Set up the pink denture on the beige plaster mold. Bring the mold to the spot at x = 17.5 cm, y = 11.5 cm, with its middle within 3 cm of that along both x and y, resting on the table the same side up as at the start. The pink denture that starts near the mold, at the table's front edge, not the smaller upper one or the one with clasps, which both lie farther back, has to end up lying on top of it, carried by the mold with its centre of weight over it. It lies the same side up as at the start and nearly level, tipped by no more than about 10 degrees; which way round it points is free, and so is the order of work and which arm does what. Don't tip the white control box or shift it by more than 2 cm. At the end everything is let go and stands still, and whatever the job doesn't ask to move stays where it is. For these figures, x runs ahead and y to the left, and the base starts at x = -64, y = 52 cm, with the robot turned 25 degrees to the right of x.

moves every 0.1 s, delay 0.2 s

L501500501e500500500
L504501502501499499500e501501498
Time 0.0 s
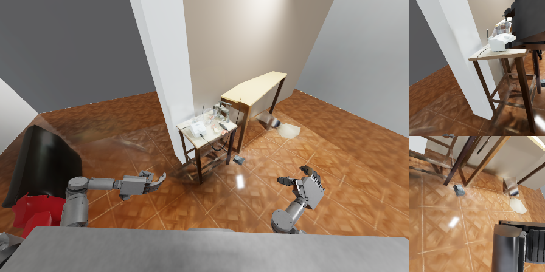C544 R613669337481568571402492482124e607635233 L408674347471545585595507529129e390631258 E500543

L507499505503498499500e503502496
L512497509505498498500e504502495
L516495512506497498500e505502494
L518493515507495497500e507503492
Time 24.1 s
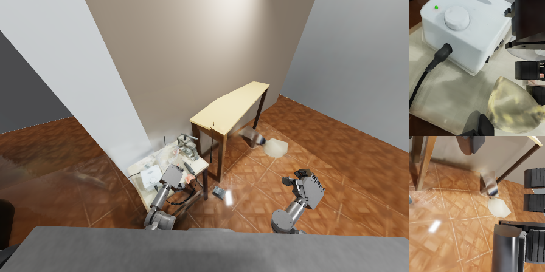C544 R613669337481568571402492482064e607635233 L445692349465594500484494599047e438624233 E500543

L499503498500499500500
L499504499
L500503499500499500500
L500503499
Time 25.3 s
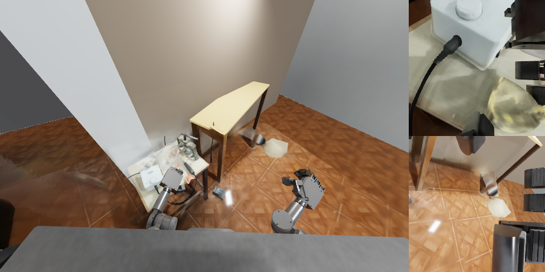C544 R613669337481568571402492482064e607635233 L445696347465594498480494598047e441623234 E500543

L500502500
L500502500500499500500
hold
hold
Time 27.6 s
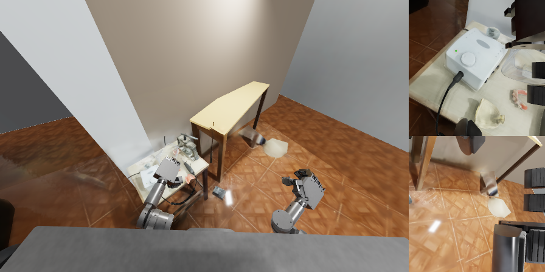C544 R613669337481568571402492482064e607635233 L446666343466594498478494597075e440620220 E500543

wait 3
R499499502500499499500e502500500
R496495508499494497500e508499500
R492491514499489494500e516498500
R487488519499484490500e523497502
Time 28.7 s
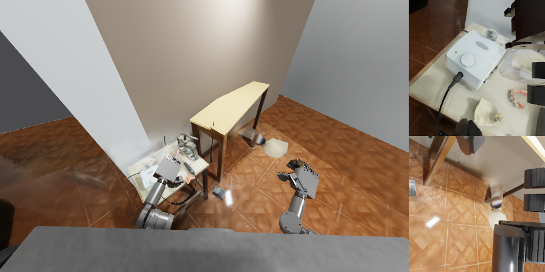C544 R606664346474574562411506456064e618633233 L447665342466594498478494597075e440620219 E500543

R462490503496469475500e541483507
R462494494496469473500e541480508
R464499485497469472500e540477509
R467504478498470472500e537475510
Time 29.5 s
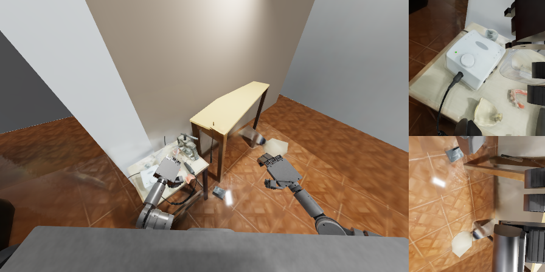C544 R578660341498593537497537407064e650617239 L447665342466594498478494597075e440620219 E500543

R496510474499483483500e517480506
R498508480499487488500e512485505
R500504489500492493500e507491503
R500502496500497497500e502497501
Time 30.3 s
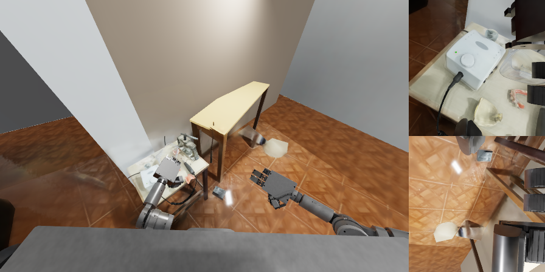C544 R574665327516591537539529412064e660606242 L447665342466594498478494597075e440620219 E500543

B501504506
B501509511
B501514516
B501518519
B501520520
B501520521
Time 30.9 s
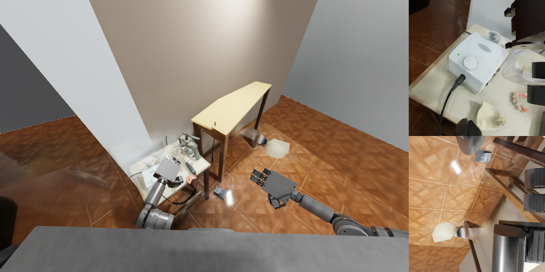C544 R574665327516591537539529412064e660606242 L447665342466594498478494597075e440620219 E500543

B501520521
B501520522
B501520522
B501520521
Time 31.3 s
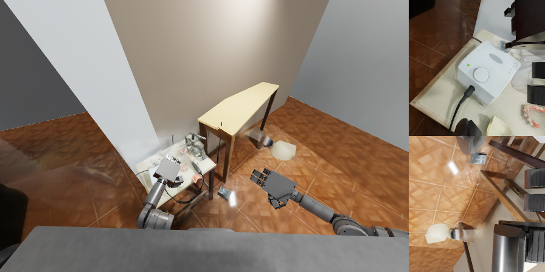C544 R574665327516591537539529412064e660606242 L447665342466594498478494597075e440620219 E500543

B501519521
B501519521
B501519522
B501520522
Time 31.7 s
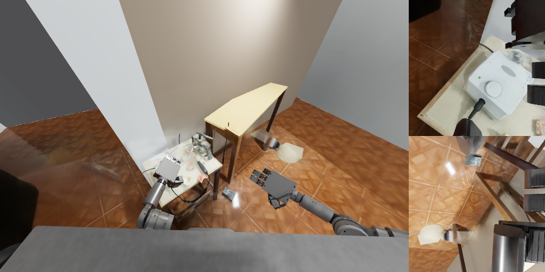C544 R574665327516591537539529412064e660606242 L447665342466594498478494597075e440620219 E500543

B501520522
B501520521
B501520521
B501519521
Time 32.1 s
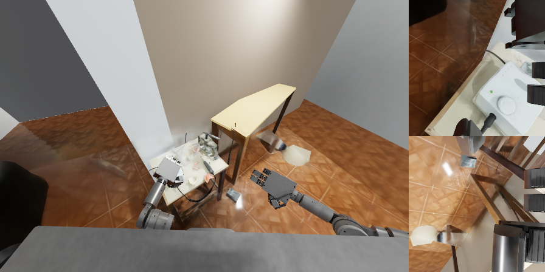C544 R574665327516591537539529412064e660606242 L447665342466594498478494597075e440620219 E500543

B500519521
B500519521
B500520522
B500520522
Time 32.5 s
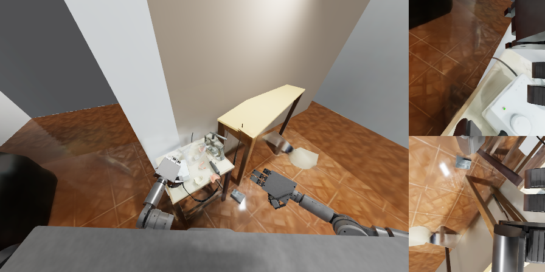C544 R574665327516591537539529412064e660606242 L447665342466594498478494597075e440620219 E500543

B500520522
B499520522
B499520521
B499520521
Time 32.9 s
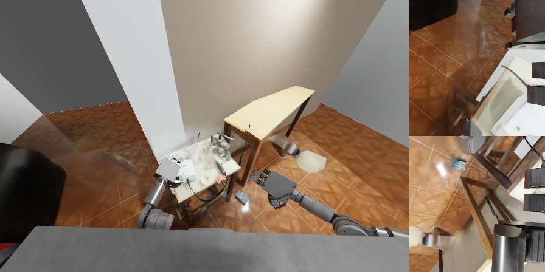C544 R574665327516591537539529412065e660606242 L447665342466594498478494597075e440620219 E500543

B499520521
B499520521
B499520522
B499519522
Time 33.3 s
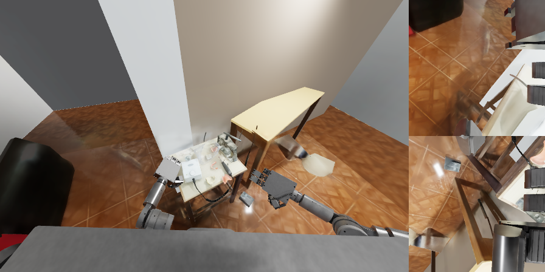C544 R574665327516591537539529412065e660606242 L447665342466594498478494597075e440620219 E500543

B499519521
B499519521
B499520521
B500520521
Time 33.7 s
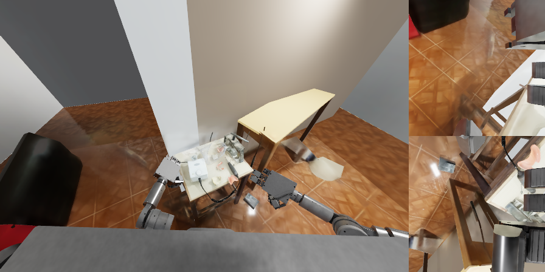C544 R574665327516591537539529412065e660606242 L447665342466594498478494597075e440620219 E500543

B500520522
B500520522
B499520522
B499520521
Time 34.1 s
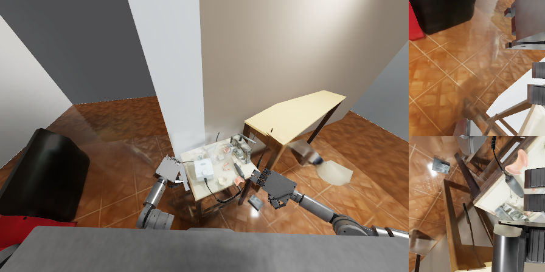C544 R574665327516591537539529412065e660606242 L447665342466594498478494597075e440620219 E500543

B499520521
B499520521
B499520521
B499520522
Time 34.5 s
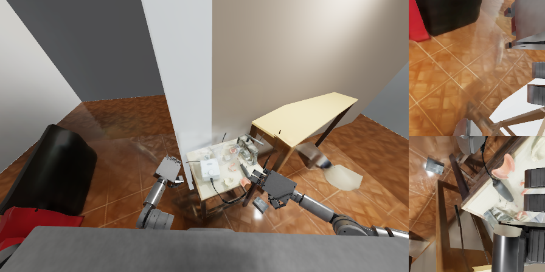C544 R574665327516591537539529412065e660606242 L447665342466594498478494597075e440620219 E500543

B499520522
B500520522
B500515516
B500510510
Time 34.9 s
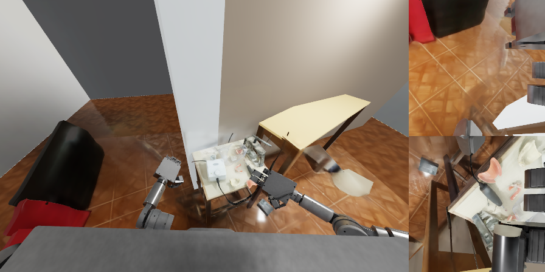C544 R574665327516591537539529412065e660606242 L447665342466594498478494597075e440620219 E500543

B500505506
hold
hold
hold
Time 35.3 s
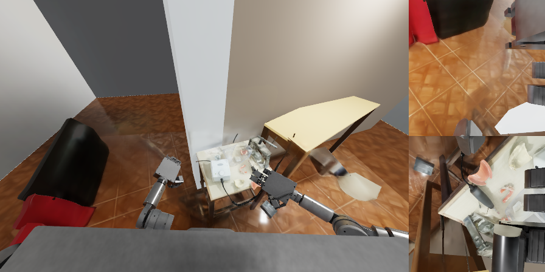C544 R574665327516591537539529412065e660606242 L447665342466594498478494597075e440620219 E500543

hold
R501503502e498502500
R504512509501502499500e494507502
R507523518502504498500e487514506
R507530524502505498500e481518509
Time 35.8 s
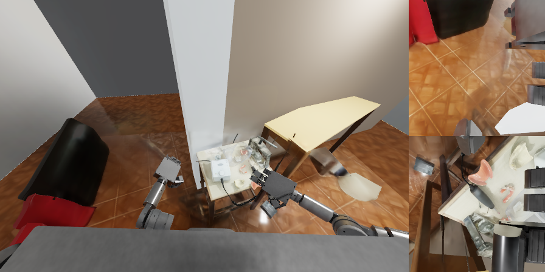C544 R574667328517591537539529412065e659607242 L447665342466594498478494597075e440620219 E500543

R504533527502505497500e477520512
R500532528503504497500e474520515
R497528527503503498500e474518516
R494522523502502499500e475514515
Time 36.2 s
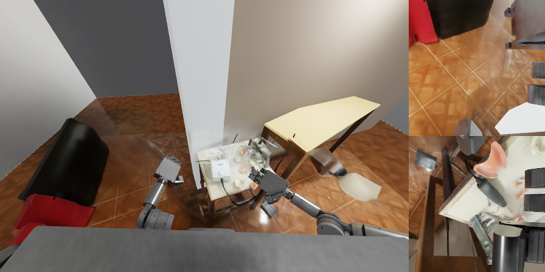C544 R577680338523589538534529411065e651614246 L447665342466594498478494597075e440620219 E500543

R493516518502501499500e480510513
R495509511e487506509
R498503504e495502503
hold
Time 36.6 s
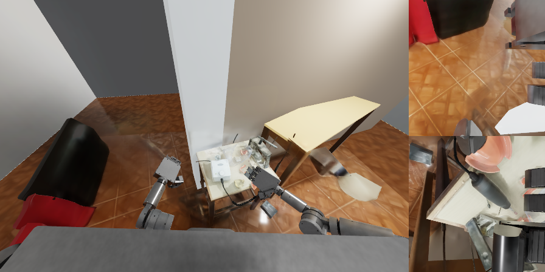C544 R576689346526588540532531411065e643619252 L447665342466594498478494597075e440620219 E500543

hold
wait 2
R501507501e496502503
R503522502e488505507
R502529502e481508510
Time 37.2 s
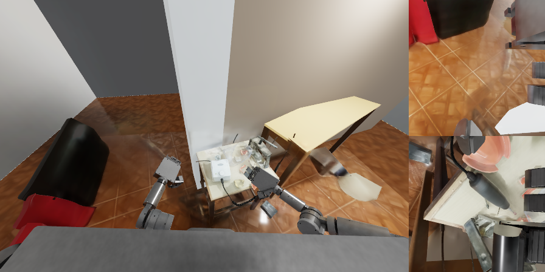C544 R575689347526588540532531411065e641620253 L447665342466594498478494597075e440620219 E500543

R500522501500499500500e484506508
R499509500e493503504
hold
hold
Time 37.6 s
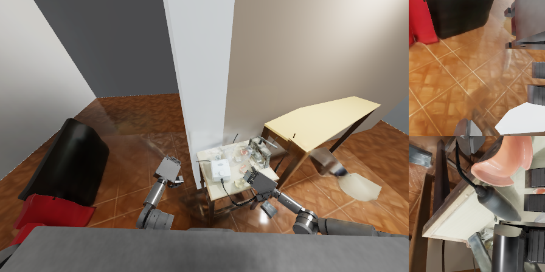C544 R576699347525588540532531411065e636622256 L447665342466594498478494597075e440620219 E500543

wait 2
R501500501500500500493
R500500500500500500493
R500500500500500500487
R500500500499501500487
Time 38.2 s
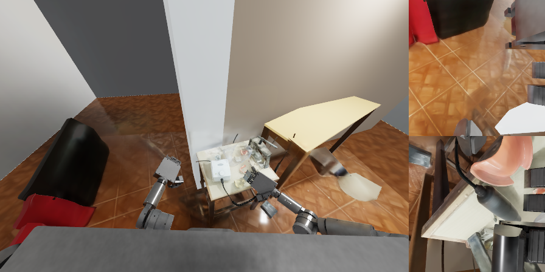C544 R576699347525588540532531411059e636622257 L447665342466594498478494597075e440620219 E500543

hold
hold
hold
hold
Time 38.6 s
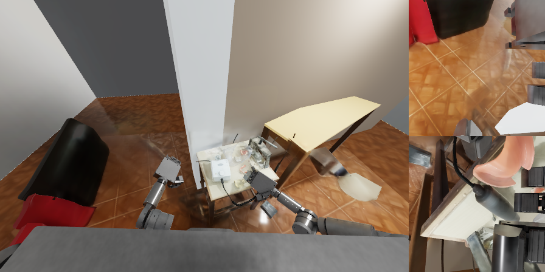C544 R576698347525588540532531411045e636622256 L447665342466594498478494597075e440620219 E500543

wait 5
R500498503
R499495506
R496489508
R494484509e500503492
R493474505e505503484
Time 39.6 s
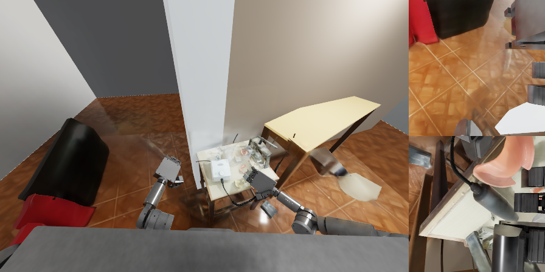C544 R575697348525589539532530410045e636622256 L447665342466594498478494597075e440620219 E500543

R492467501
R495480500
R499495499
hold
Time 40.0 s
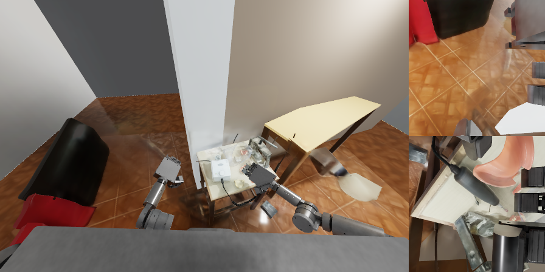C544 R572685351525588540532531411045e638622252 L447665342466594498478494597075e440620219 E500543

hold
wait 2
R494500499501503500500
R489499498501506500500
R485499496499508501500
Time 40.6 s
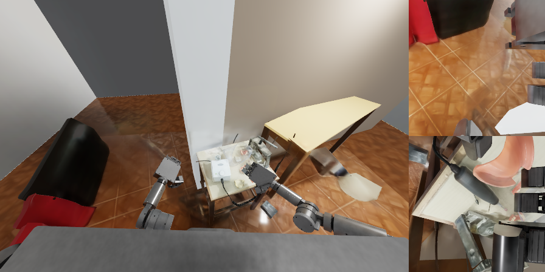C544 R572685351526588540531531410045e637623250 L447665342466594498478494597075e440620219 E500543

R485499496499509501500
R489501496499505502500
R489501496499505502500
R488499497500508500500
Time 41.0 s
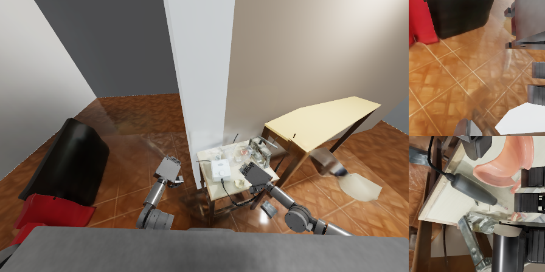C544 R567685350530588537522531408045e625631240 L447665342466594498478494597075e440620219 E500543

R484499496499509501500
R487500497499507501500
R488500497499507501500
R489499497500508501500
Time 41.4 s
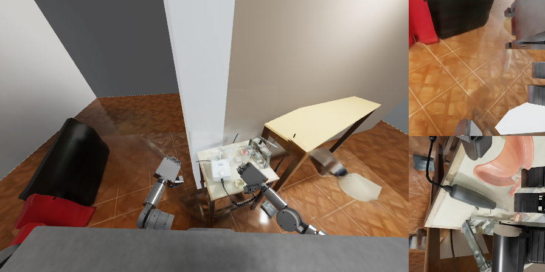C544 R563685349534588533512531406045e609634233 L447665342466594498478494597075e440620219 E500543

R488500497500508501500
R489500497500507500500
R493500498500504501500
R495500499500504501500
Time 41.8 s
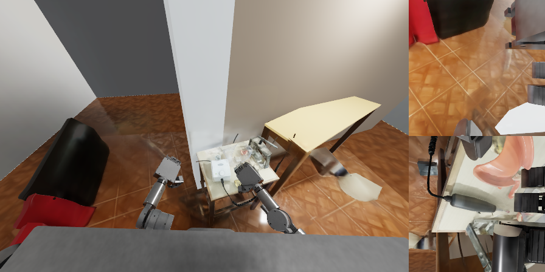C544 R558684348537588529501531405045e594634228 L447665342466594498478494597075e440620219 E500543

R494501499500505500500
R492501498500506500500
R494501498500505500500
R495500499500504501500
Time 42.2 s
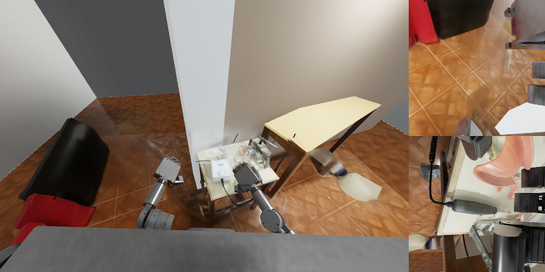C544 R556684348539588527495531405045e586633226 L447665342466594498478494597075e440620219 E500543

R496500499500503500500
R496501499500504500500
R496502499500504500500
R496502499500504500500
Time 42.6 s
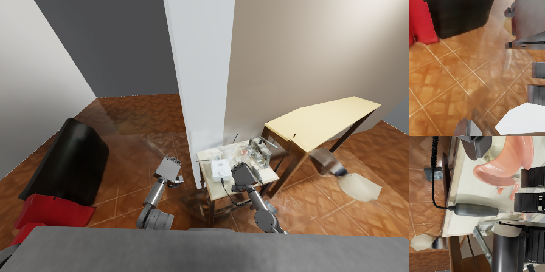C544 R554685347540588524489531406045e580632226 L447665342466594498478494597075e440620219 E500543

R497501500500503500500
R497501500500503500500
R498501500
R498500499500502501500
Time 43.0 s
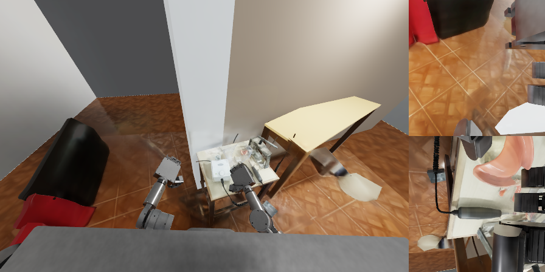C544 R552686347541588522484531406045e576630227 L447665342466594498478494597075e440620219 E500543

R498500499500503500500
hold
R498502500500502500500
R499502500
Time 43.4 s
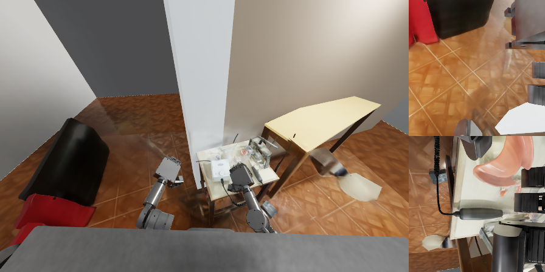C544 R551686347542588521481531407045e573630227 L447665342466594498478494597075e440620219 E500543

R499502500500502500500
R499502500500503500500
R498502500
R498502500500502500500e503502504
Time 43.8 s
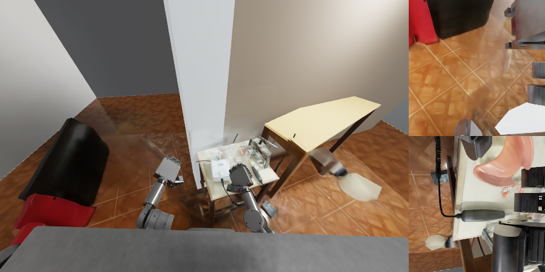C544 R551687346543588519478531407045e572629228 L447665342466594498478494597075e440620219 E500543

R499501500500503500500e504502505
R499501500
hold
hold
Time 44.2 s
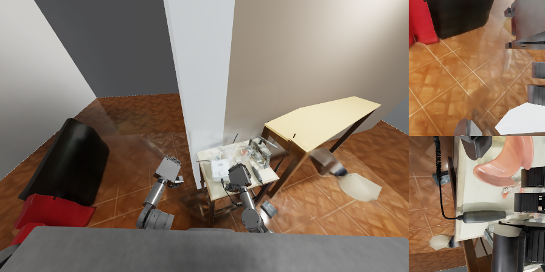C544 R550687346543588518475531408045e572629230 L447665342466594498478494597075e440620219 E500543

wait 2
R500501500
R500502500
R500503500
R500503500
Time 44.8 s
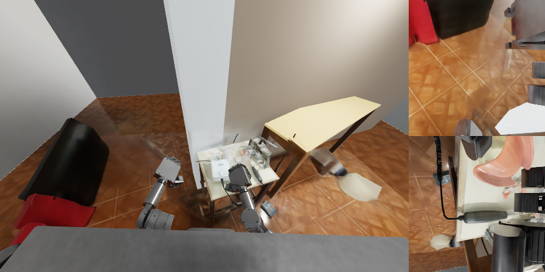C544 R550687346544588518475531408045e572629230 L447665342466594498478494597075e440620219 E500543

R500502500
R500502500
R500503500
R500503500e507503504
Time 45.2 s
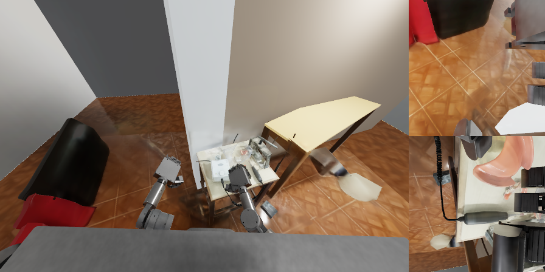C544 R550688346544588518475531408045e573630231 L447665342466594498478494597075e440620219 E500543

R500502500e508503504
R500503500
R500503500
R500502500
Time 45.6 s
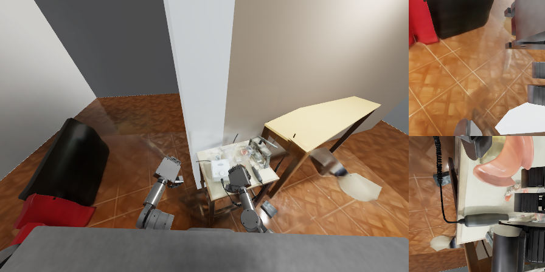C544 R550689346543588518474531408045e575630232 L447665342466594498478494597075e440620219 E500543

R500502500
R500503500
R500503500
R500502500
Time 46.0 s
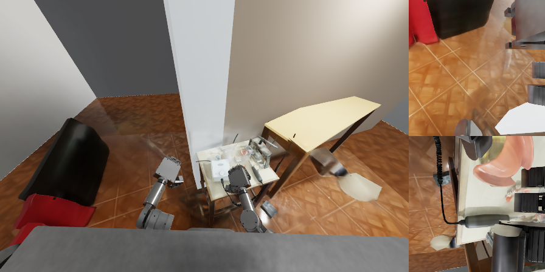C544 R550690346544588517475531408045e575631233 L447665342466594498478494597075e440620219 E500543

R500500500
R500500500
hold
hold
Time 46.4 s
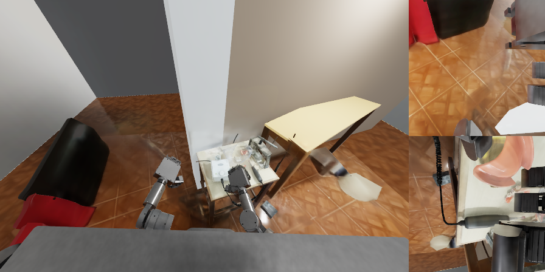C544 R550691347544588518475531408045e576631233 L447665342466594498478494597075e440620219 E500543

hold
hold
R500500500500500500521
R500500500500500500521
R500500500500500500509
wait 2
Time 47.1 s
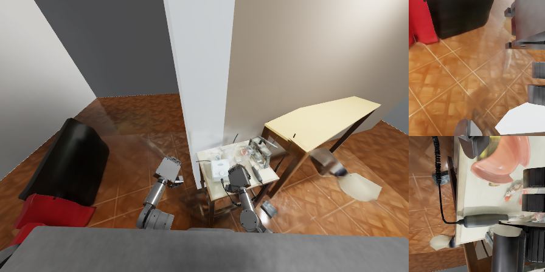C544 R550690347544588518475532409056e576631233 L447665342466594498478494597075e440620219 E500543

hold
R500494500
R500488500
R501480498
R500472497
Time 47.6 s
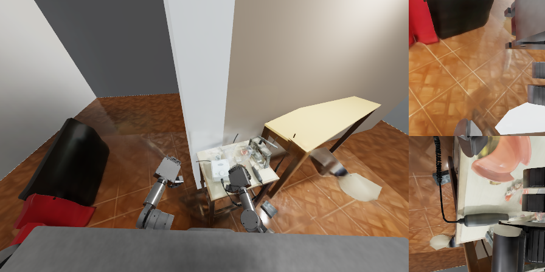C544 R551689347544588518475531408059e575630231 L447665342466594498478494597076e440620219 E500543

R500470490
R501471483
R502476475e487488466
R503481470e494489464
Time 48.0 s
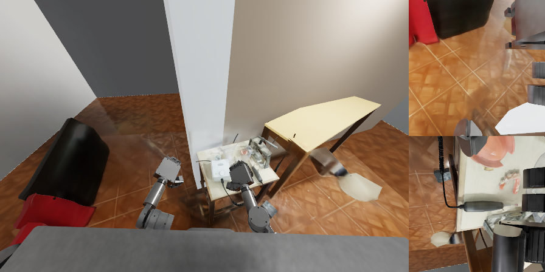C544 R551678344544588518475531408060e568627222 L447665342466594498478494597076e440620219 E500543

R501491481
R500499494
hold
hold
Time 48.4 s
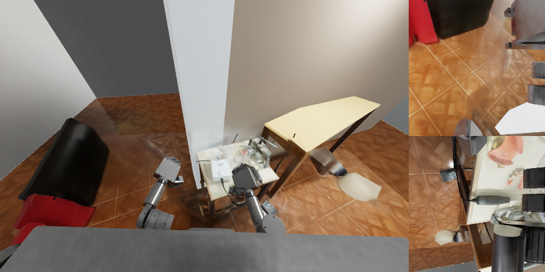C544 R552672335544588517474531408060e564623211 L447665342466594498478494597076e440620219 E500543

hold
R497498496e501500497
R488495485e504499489
R478493472e506498481
R474491464e507496477
R476491464e507495478
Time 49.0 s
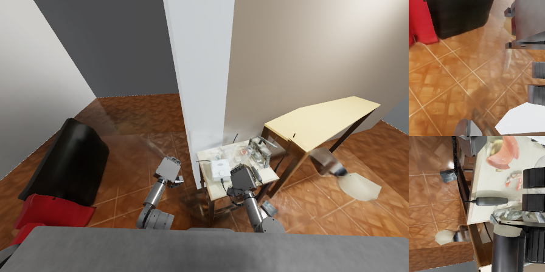C544 R548669331544588518474531409060e565622208 L447665342466594498478494597076e440620219 E500543

R484494474e505497485
R494498489e502499494
R499500498
hold
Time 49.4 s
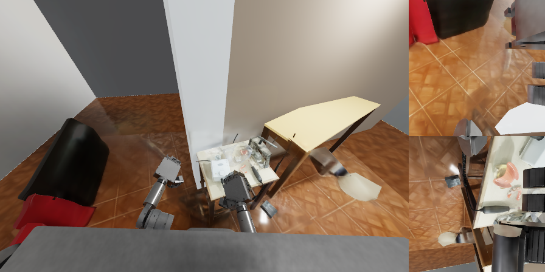C544 R539666320543589517474531408060e567621201 L447665342466594498478494597076e440620219 E500543

hold
hold
hold
hold
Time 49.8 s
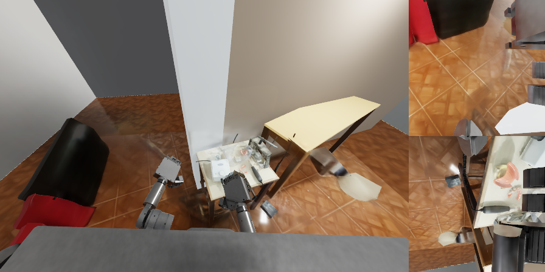C544 R539666320543588517474531408060e567621201 L447665342466594498478494597076e440620219 E500543

hold
hold
hold
hold
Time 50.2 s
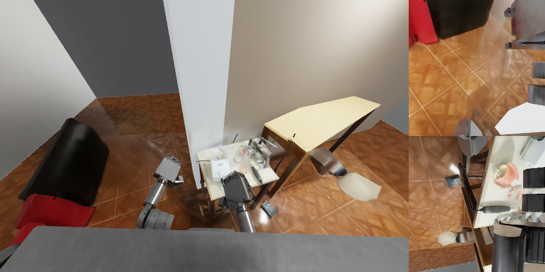C544 R539666320543588517474531408060e567621201 L447665342466594498478494597076e440620219 E500543

hold
hold
hold
hold
